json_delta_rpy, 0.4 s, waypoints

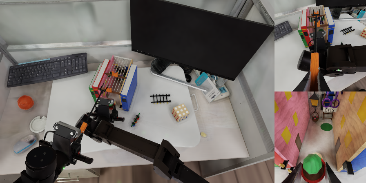R 421 132 46, 88 -22 -42, -24 -97 1, 37. L 225 207 247, 80 -31 -52, -38 -93 -2, 14. Camera 38 24 851, 49 -2 -87, -4 -100 0

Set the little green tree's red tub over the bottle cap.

{"right": {"position": {"x": 23.0, "y": -6.2, "z": -9.0}, "rotation": {"roll": 0.5, "pitch": 0.2, "yaw": 0.5}, "grip": 0.30}, "left": {"position": {"x": 0.1, "y": 0.0, "z": -0.1}, "grip": 0.00}}
